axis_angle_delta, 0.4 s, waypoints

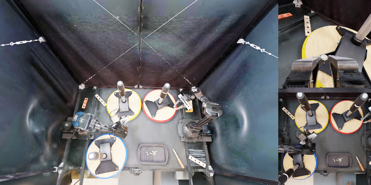R 172 -328 141, -45 82 -36, -89 -45 8, 19. L 94 177 118, 79 37 -50, 52 -83 22, 11. Camera -217 9 1240, 43 -1 -90, 2 -100 2

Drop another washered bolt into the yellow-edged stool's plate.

right position: 0.0 0.0 0.0; rotation: 0.12 -0.43 -0.89 0.5; gripper: 1.9
left position: 0.9 1.0 -1.6; rotation: 0.71 -0.55 0.44 3.6; gripper: 0.0
